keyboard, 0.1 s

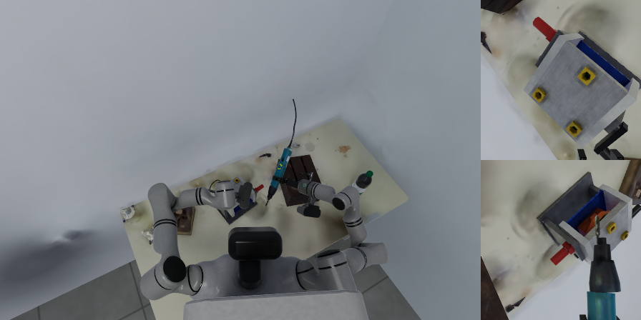R 181 1021 568, -57 60 56, -79 -59 -17, 30. L -68 1077 526, -11 90 43, -22 40 -89, 34. Camera 1287, 1 84 54, 100 -2 0

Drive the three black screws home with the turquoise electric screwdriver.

R> a12 r6 w4 i3 q3 x30 L> a4 s4 k1 q2 l2
